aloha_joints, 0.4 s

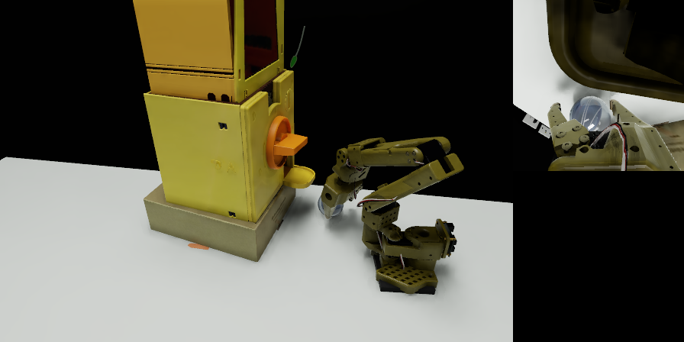R joints 54 -42 68 48 -77, 80 -122 26, 16 -25 -96, 70 71 -7, 55. Camera 141 453 446, 13 -86 -50, -99 -12 -5
[0.944, -0.732, 1.181, 0.831, -1.345, 0.47]

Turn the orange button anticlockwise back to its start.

[0.916, -0.754, 1.191, 0.840, -1.337, 0.55]
